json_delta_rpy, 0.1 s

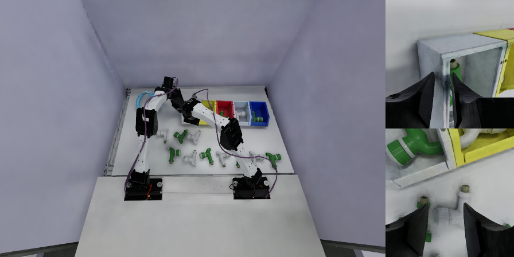R 367 19 110, 48 -23 -85, -35 -93 5, 45. L 551 95 79, 45 -49 -74, -3 -84 54, 22. Camera -197 32 965, 52 -1 -86, -1 -100 0

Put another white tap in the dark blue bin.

{"right": {"position": {"x": -9.4, "y": -0.3, "z": -3.6}, "rotation": {"roll": 0.5, "pitch": 0.6, "yaw": -1.3}}, "left": {"grip": 0.03}}
